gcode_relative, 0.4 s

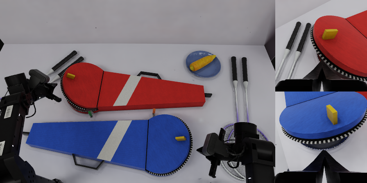R 153 -235 142, 23 53 -81, 91 -41 -1, 0. L 425 365 157, 74 -27 -62, -47 -87 -17, 0. Camera -41 -2 880, 52 1 -85, 1 -100 0

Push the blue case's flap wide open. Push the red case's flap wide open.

T1 G91 G1 X6.6 Y13.8 Z-30.4 A7.1 B-1.9 C-4.5 S0.0
T2 G91 G1 X1.6 Y21.5 Z-33.0 A-10.0 B-1.4 C-12.6 S0.0
